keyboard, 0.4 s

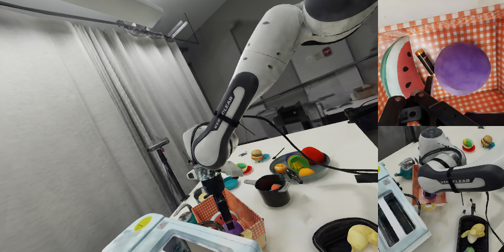R -36 384 499, -7 99 -9, 5 -8 -100, 88. Camera 469, -3 6 100, 90 44 0

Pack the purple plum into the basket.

> a7 r41 w6
